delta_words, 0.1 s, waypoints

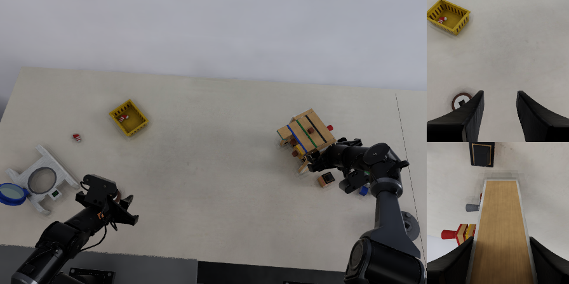R 313 820 311, -24 87 43, -88 -1 -47, 63. L -242 805 179, 24 79 57, 92 0 -38, 39. Camera 966, 0 92 39, 100 0 0

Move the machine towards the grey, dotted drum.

R down 9 away 5 tipaway 1 close 41 L right 0 tipaway 0 close 1
